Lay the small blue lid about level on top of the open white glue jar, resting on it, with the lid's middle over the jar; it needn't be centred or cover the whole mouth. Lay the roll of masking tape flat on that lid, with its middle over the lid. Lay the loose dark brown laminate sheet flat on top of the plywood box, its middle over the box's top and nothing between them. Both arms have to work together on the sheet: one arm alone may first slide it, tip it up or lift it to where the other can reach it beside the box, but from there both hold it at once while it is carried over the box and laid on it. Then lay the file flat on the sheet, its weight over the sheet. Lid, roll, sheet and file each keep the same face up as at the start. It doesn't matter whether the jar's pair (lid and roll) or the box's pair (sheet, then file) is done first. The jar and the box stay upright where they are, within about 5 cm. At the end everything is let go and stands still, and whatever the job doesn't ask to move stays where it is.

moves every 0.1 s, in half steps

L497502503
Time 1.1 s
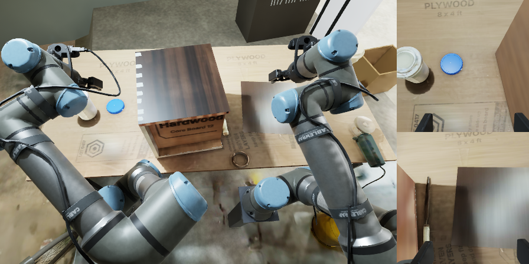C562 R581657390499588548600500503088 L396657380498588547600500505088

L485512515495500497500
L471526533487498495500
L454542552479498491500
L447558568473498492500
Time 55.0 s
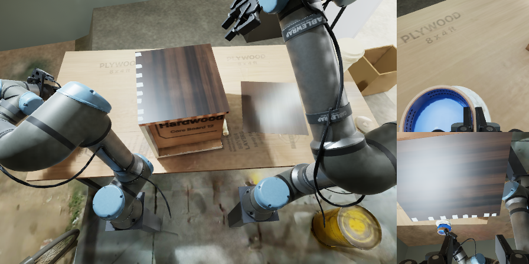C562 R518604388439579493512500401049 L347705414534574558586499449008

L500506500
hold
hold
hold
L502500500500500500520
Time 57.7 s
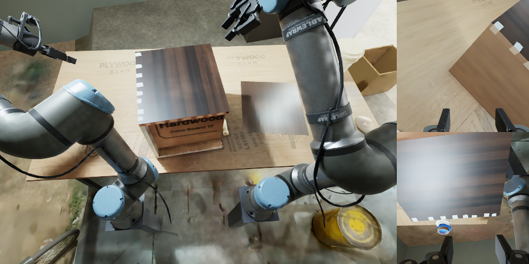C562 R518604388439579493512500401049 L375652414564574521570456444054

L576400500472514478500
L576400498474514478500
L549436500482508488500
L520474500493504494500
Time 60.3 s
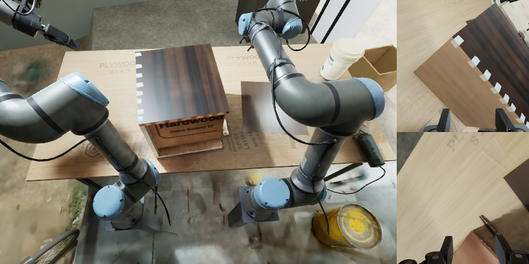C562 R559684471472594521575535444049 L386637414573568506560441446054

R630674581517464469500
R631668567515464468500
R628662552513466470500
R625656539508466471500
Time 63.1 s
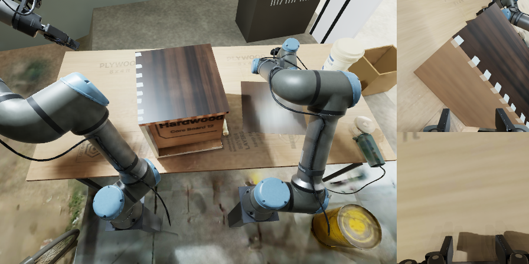C562 R612753485501597525600500495049 L386637414573568506560441446054

R500506500
R500506502
R500506500
hold
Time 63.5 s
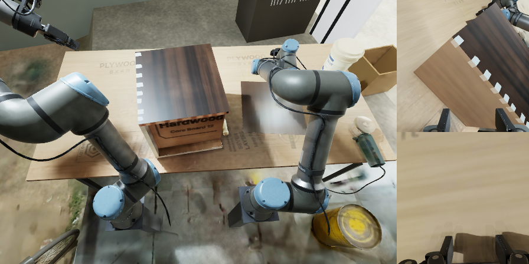C562 R612754485501597525600500495049 L386637414573568506560441446054

R500504500
R500504502
R500506502
hold
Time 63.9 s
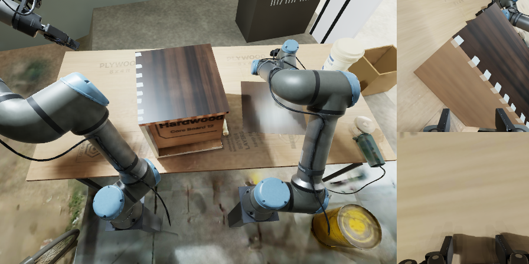C562 R612755485501597525600500495049 L386637414573568506560441446054

R500502502
R500502500
R500504500
hold
hold
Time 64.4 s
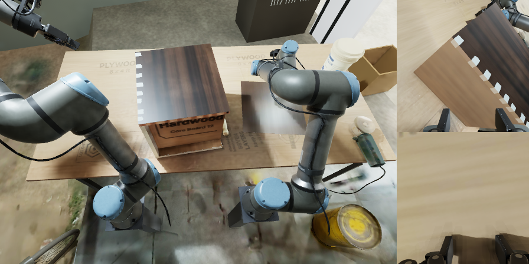C562 R612756485501597526600500495049 L386637414573568506560441446054

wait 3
R500502500
R500504500
R500504500
R498504500
R498504498
R498504498
R498504498
R498504498
R498504498
R498504498
R498502498
R498498498
R499498496
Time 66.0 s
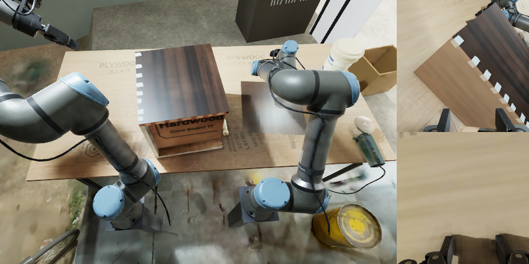C562 R612756486501597526600500496049 L386637414573568506560441446054

R499500494
R500500492
R498500489
R499500487
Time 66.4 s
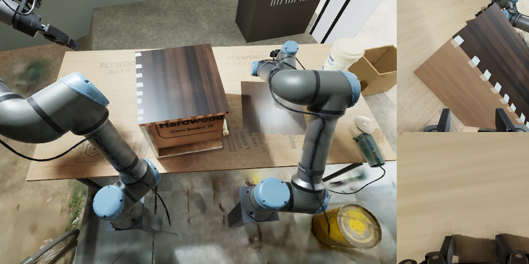C562 R612756484501597526600500496049 L386637414573568506560441446054

R499500485
R499500485
R497498483
R497498483
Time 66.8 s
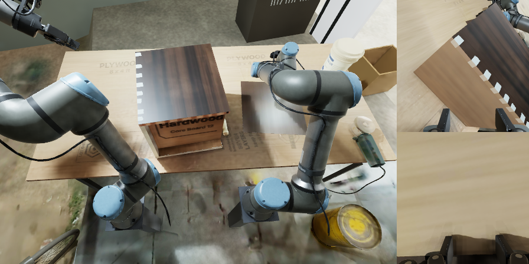C562 R612756482501597526600500496049 L386637414573568506560441446054

R497500483
R499500485
R499500485
R497498483
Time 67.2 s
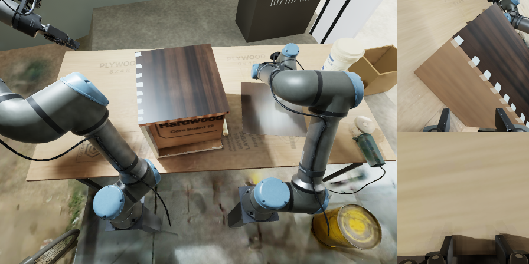C562 R612756480501597526600500496049 L386637414573568506560441446054

R497498483
R497498483
R500500500
hold
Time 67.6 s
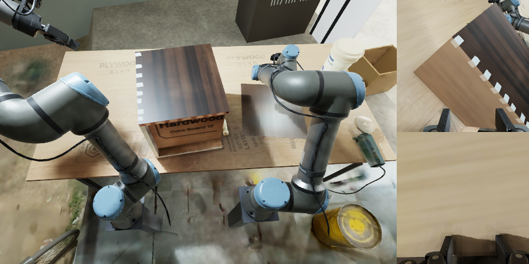C562 R612756478501597526600500496049 L386637414573568506560441446054

R501500515
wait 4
R502498498
R504496499500504500500
R506494499500506500500
R506494499
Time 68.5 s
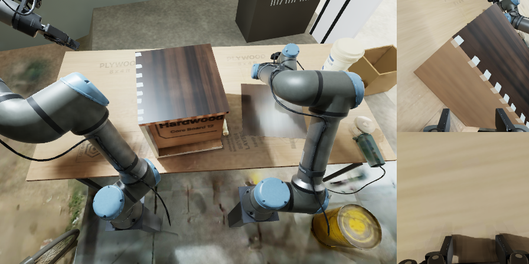C562 R612756479501597525600500493049 L386637414573568506560441446054

R502494498
R502494500
R500494500
R500496500
R500496500
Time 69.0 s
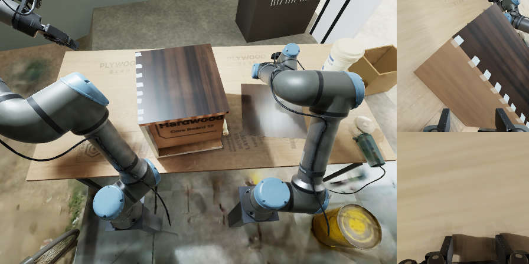C562 R613755479502597525600500493049 L386637414573568506560441446054

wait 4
R500502500
R500504500
hold
R500504500
R500504498
R499504496
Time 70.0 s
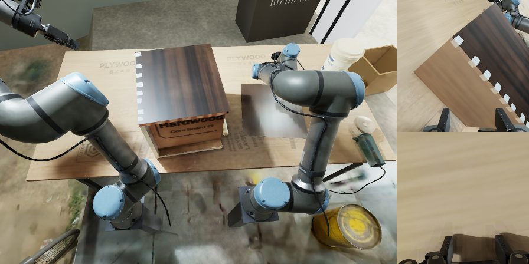C562 R613755479502597526600500493049 L386637414573568506560441446054

R499504494
R499502494
R499500494
R500498490
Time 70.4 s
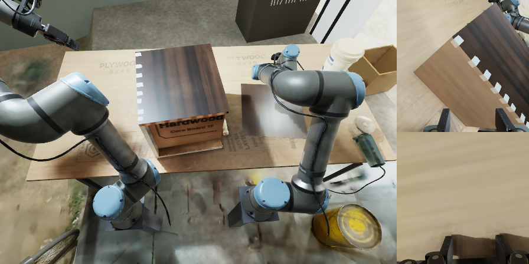C562 R613756478502597526600500493049 L386637414573568506560441446054

R498498489
R499498487
R498498489
R497498487
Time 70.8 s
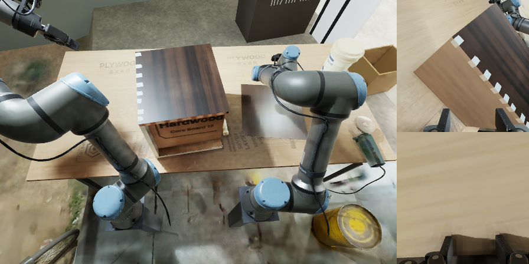C562 R612756476502597526600500493049 L386637414573568506560441446054

R495498487500498500500
R493498486
R490498488500496500500
R490498488
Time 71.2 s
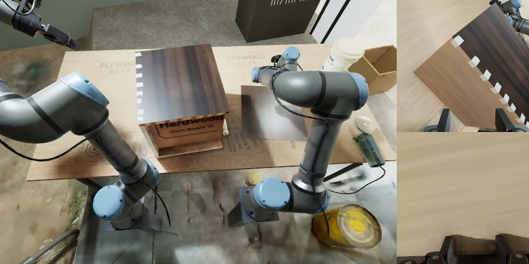C562 R612756473502597525600500494049 L386637414573568506560441446054

R492498488500496500500
R493498486
R493498486500496500500
R493498486
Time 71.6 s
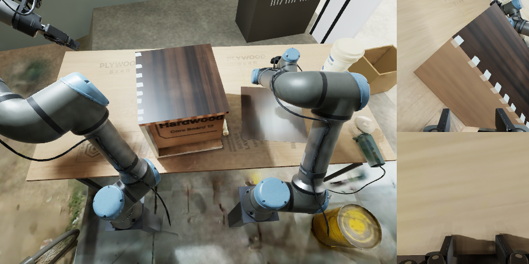C562 R611756471501597525600500495049 L386637414573568506560441446054

R494498489
R497498487
R497498487
R497498487
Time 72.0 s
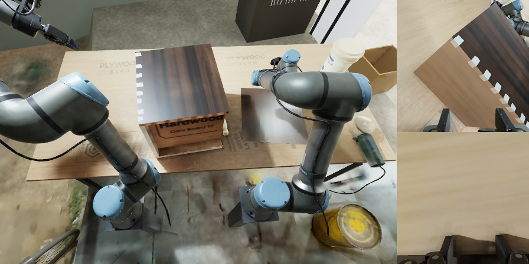C562 R611756468501597525600500496049 L386637414573568506560441446054

R497498487
R497498487
R497498487
R497498487
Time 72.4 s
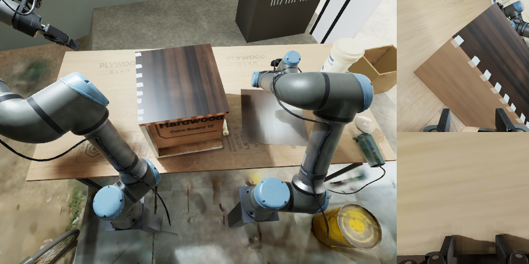C562 R610756466501597525600500496049 L386637414573568506560441446054

R497498487
R497498487
R497498487
R497498487
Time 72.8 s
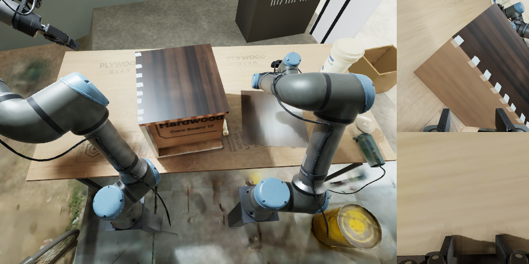C562 R610756463501597525600500496049 L386637414573568506560441446054

R497498487
R497498487
R497498487
R497498487
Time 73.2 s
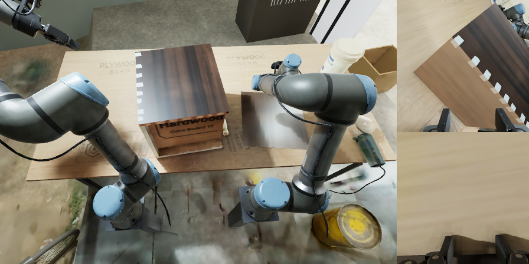C562 R610756461501597525600500496049 L386637414573568506560441446054

R499498487
R499498487
R499498487
R497498487
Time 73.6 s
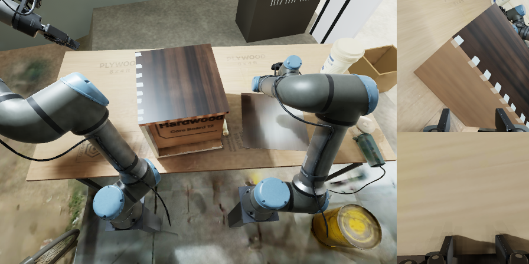C562 R610756458501597525600500496049 L386637414573568506560441446054

R497498487
R497498487
R499498487
R499498485
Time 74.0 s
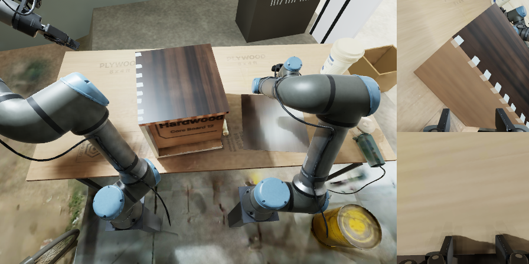C562 R610756456501597525600500496049 L386637414573568506560441446054

R499498485
R497498485
R499498487
R499498487
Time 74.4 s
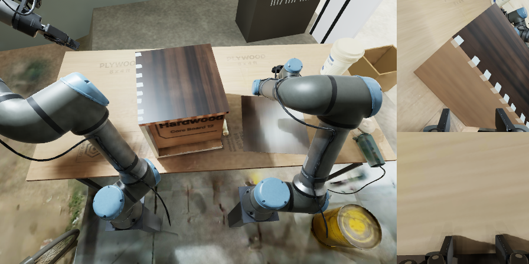C562 R610756453501597525600500496049 L386637414573568506560441446054

R499498487
R499498487
R499498487
R499498487
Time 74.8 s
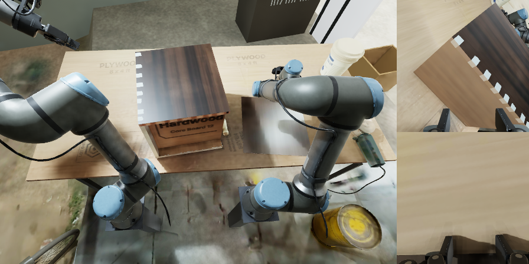C562 R610756451501597525600500496049 L386637414573568506560441446054

R499498485
R499498485
R499500485
R499500487
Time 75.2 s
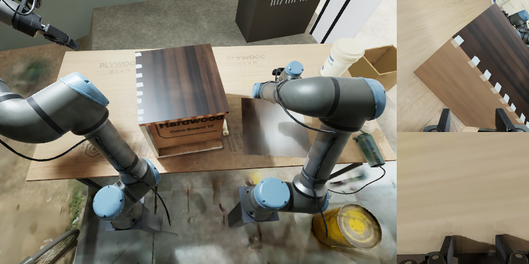C562 R610755449501597526600500496049 L386637414573568506560441446054

R499500485
R499500484
R499500484
R499502484
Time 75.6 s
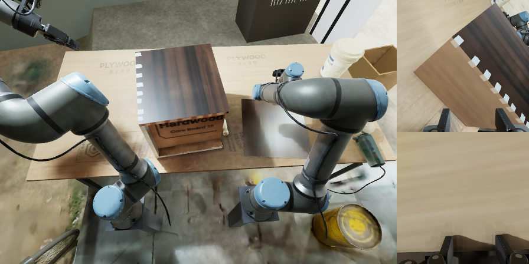C562 R609755446501597526600500496049 L386637414573568506560441446054

R499502484
R499502484
R499502487
R500502490
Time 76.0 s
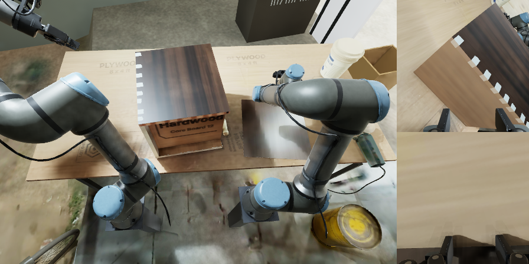C562 R609755444501597526600500496049 L386637414573568506560441446054

R500502490
R500502490
R499502487
R498502489
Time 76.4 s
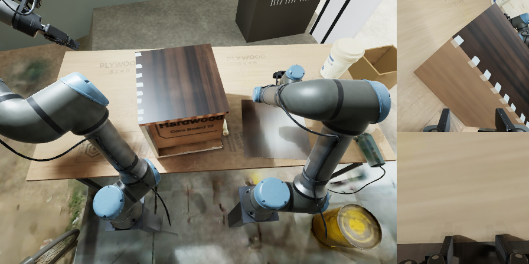C562 R609755443501597526600500496049 L386637414573568506560441446054

R500502490
R500502492
R500502492
R500502492
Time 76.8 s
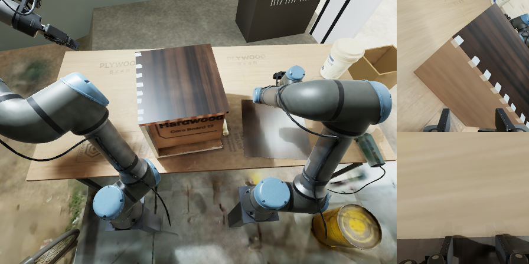C562 R609755442501597526600500496049 L386637414573568506560441446054

R500502492
R500502492
R500502492
R499502494
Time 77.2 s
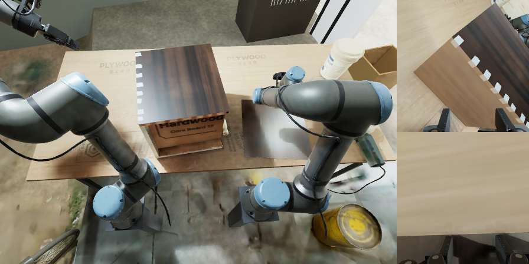C562 R609755441501597526600500496049 L386637414573568506560441446054

R499502494
R500502492
R500502492
R500502492
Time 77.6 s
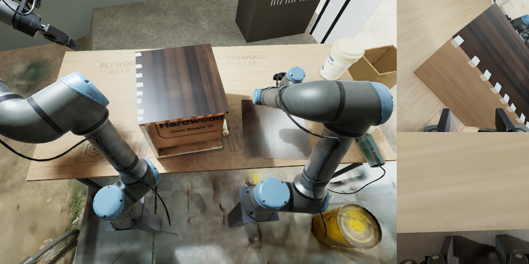C562 R609755440501597526600500496049 L386637414573568506560441446054

R500502492
R499502494
R499502496
hold
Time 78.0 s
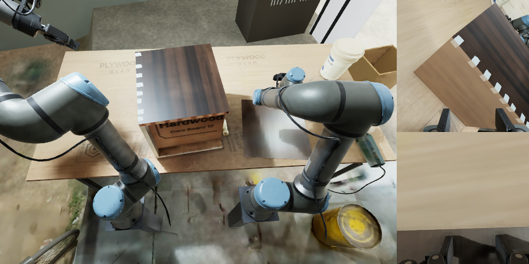C562 R609755439501597526600500496049 L386637414573568506560441446054

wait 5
R500496500
R499490504
R499492512
R500494520
R500500520
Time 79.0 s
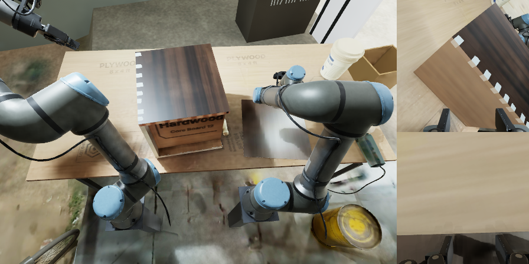C562 R609754441501597526600500496049 L386637414573568506560441446054

R501502516
R499502514
R499502514
R499502512
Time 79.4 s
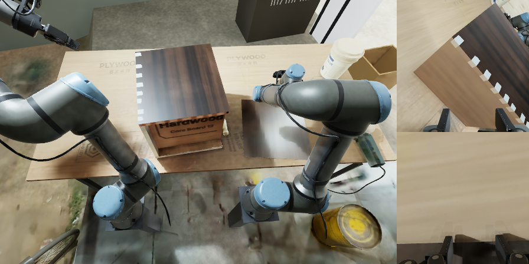C562 R609754443501597525600500496049 L386637414573568506560441446054

R499502512
R499502512
R500502510
R498502510
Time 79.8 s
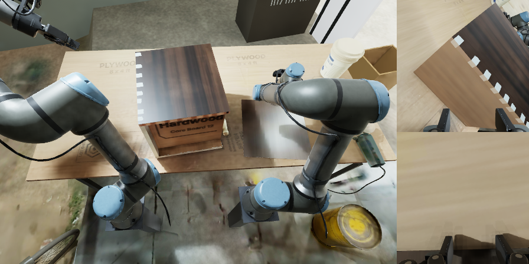C562 R609754445501597525600500496049 L386637414573568506560441446054

R498502508
R498500508
R498500508
R498502508
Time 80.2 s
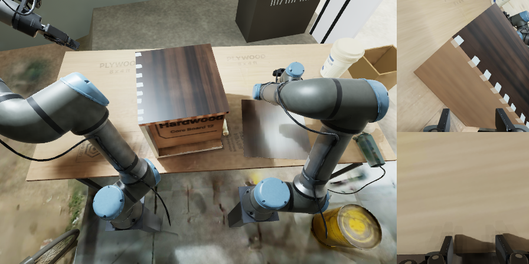C562 R609754446501597525600500496049 L386637414573568506560441446054

R498502508
R499502506
R499500506
R499502506
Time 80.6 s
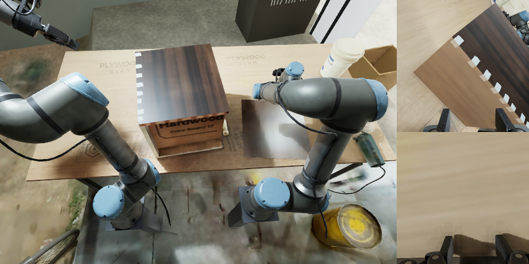C562 R610755447501597525600500496049 L386637414573568506560441446053

R498502508
R498502508500502500500
R498502508
R499500506
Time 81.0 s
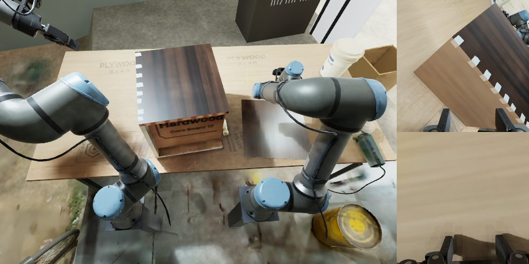C562 R610755448501597526600500495049 L386637414573568506560441446053

R497502503
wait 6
R500502500
R500504500
hold
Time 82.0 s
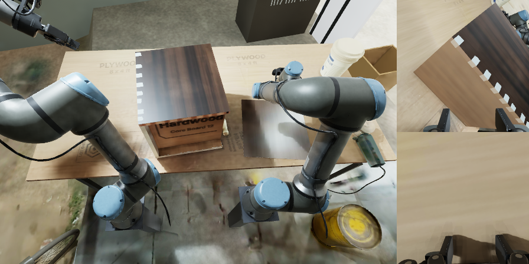C562 R609755449501597526600500495049 L386637414573568506560441446053

hold
R501502496
R501502496
R501500494
R501498494
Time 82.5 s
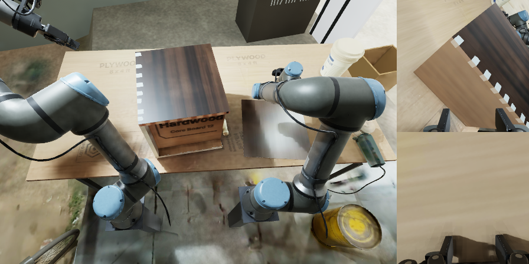C562 R609756448501597525600500495049 L386637414573568506560441446053

R500498492
R500498490
R500498490
R500498490
